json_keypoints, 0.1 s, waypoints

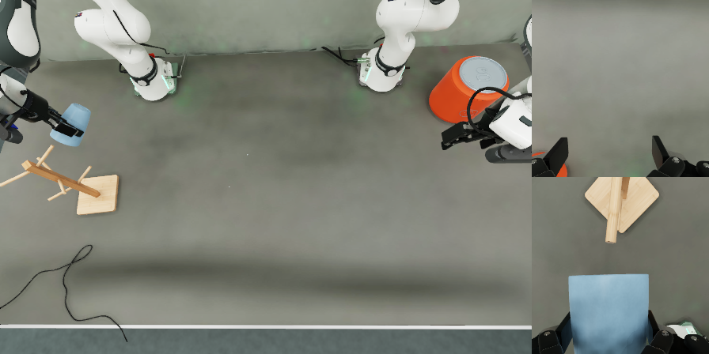R 395 -589 343, -11 10 -99, -64 -77 -1, 74. L 542 489 440, -5 -2 -100, 0 -100 2, 89. Camera 820 42 1047, -33 -4 -94, 1 100 -5
{"right": {"points": [407.8, -600.8, 462.0, 425.3, -552.6, 343.7, 364.9, -625.2, 342.8]}, "left": {"points": [547.9, 491.8, 559.4, 541.5, 434.6, 440.8, 541.8, 543.9, 438.5]}}

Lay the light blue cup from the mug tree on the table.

{"right": {"points": [400.1, -596.0, 469.1, 404.1, -563.0, 350.6, 368.6, -604.3, 350.4]}}
